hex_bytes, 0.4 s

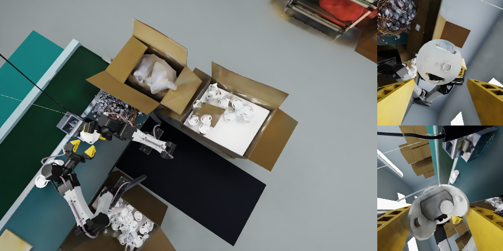R -535 918 99, -93 31 -20, 35 90 -26, 86. L -567 906 36, 50 12 86, -23 -93 27, 93. Camera 1267, 0 99 16, 100 0 0

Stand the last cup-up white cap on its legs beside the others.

80080580080080080026B8367F8865800800800000
